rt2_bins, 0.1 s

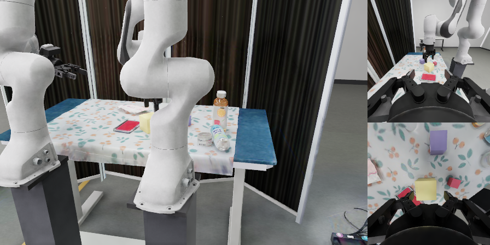R 396 -42 109, -1 -1 -100, -66 -75 1, 85. L 381 286 247, 6 -96 -27, -100 -6 1, 85. Camera -744 -488 519, 90 23 -37, 25 -97 0

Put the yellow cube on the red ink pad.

0 128 129 126 128 127 130 0 128 128 128 125 128 128 0
